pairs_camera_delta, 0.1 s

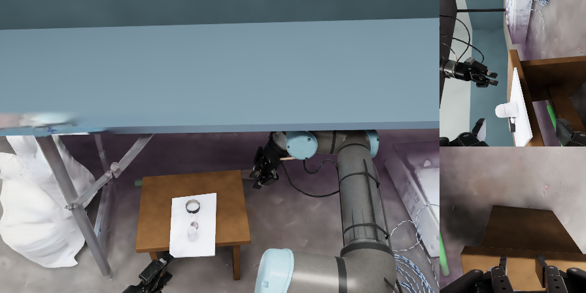R 114 109 1158, -41 71 57, 18 68 -71, 40. L -134 323 991, 59 -47 66, -12 75 65, 88. Camera 1233, -3 -72 -70

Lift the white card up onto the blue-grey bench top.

R: position x=+1 y=+0 z=-2 rotation rx=+0.0 ry=-0.2 rz=+0.2 grip=-1 | L: position x=+10 y=+1 z=+5 rotation rx=+1.5 ry=+1.8 rz=-2.4
